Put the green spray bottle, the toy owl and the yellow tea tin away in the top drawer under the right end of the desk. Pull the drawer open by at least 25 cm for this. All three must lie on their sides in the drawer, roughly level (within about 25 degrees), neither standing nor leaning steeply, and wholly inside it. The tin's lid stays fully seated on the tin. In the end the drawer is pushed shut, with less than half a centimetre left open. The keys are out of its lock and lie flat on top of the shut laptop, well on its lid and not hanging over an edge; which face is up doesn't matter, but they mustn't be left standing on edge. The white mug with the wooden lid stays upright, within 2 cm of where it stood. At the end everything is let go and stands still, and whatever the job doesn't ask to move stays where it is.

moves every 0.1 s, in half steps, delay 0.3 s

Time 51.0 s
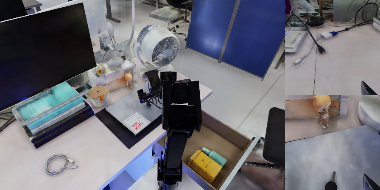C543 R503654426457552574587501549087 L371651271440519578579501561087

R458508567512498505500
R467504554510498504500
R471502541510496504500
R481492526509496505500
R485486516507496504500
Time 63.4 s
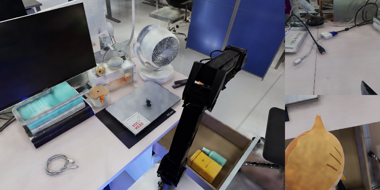C543 R572648409482594529584499554024 L371651271440519578579501561087

R568606459461486472490
R540626477465486470490
R525636488468488470490
R517636499472490472490
R517634499475492471490
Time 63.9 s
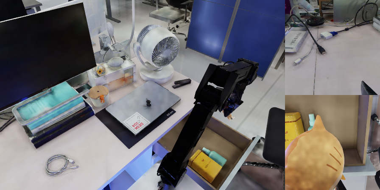C543 R597668393504600491577503563024 L371651271440519578579501561087

R514624499484496479490
R511618500491498486490
R507612504498500493490
R503610503
R500590503
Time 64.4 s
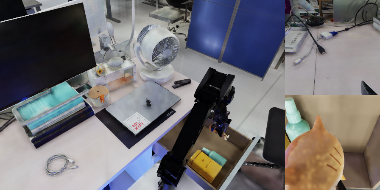C543 R599701391523593471572504570024 L371651271440519578579501561087

R500572503
R503546503
R503532503
R502516504
R499510504
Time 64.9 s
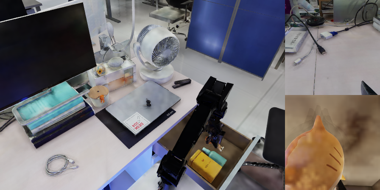C543 R599722390525592470572503569024 L371651271440519578579501561087

R494510503
R494510503
R494510503
R494510503
R494510503
